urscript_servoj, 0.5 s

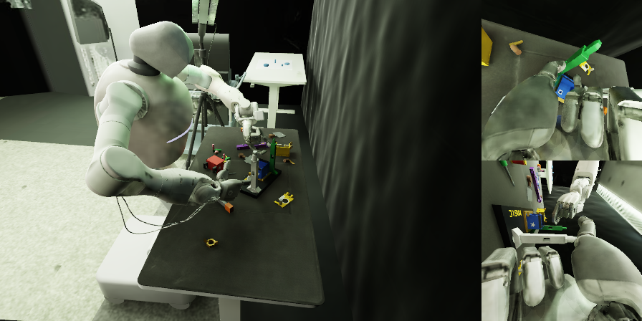R joints 61 -71 -5 106 -28 -10 10, 379 -127 145, 4 99 -9, -74 9 67, 93, tips -67 -41 197, -70 -152 196, -28 -80 96, -7 -84 89, 10 -90 78. L joints 66 -47 12 90 132 -40 6, 509 78 149, 85 -40 -35, -48 -85 -20, 31, tips -44 74 195, -43 113 194, -26 77 97, -6 79 93, 13 85 83. Camera 473 -1095 816, -6 84 -53, 100 7 0
servoj([1.0648, -1.2437, -0.0829, 1.8580, -0.4906, -0.1739, 0.1819]) # right
rq_move(5) # right
set_thumb([-0.067, -0.041, 0.197]) # right
set_index([-0.070, -0.152, 0.196]) # right
set_middle([-0.028, -0.080, 0.096]) # right
set_ring([-0.007, -0.084, 0.089]) # right
set_little([0.010, -0.090, 0.078]) # right
servoj([1.1515, -0.8160, 0.2078, 1.5784, 2.3063, -0.6915, 0.1057]) # left
rq_move(175) # left
set_thumb([-0.044, 0.074, 0.195]) # left
set_index([-0.043, 0.113, 0.194]) # left
set_middle([-0.026, 0.077, 0.097]) # left
set_ring([-0.006, 0.079, 0.093]) # left
set_little([0.013, 0.085, 0.083]) # left

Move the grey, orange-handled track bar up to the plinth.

servoj([1.1570, -1.2179, -0.1331, 1.7786, -0.9891, -0.1681, 0.2723]) # right
rq_move(1) # right
set_thumb([-0.067, -0.042, 0.197]) # right
set_index([-0.069, -0.151, 0.196]) # right
rq_move(169) # left
set_index([-0.042, 0.112, 0.194]) # left
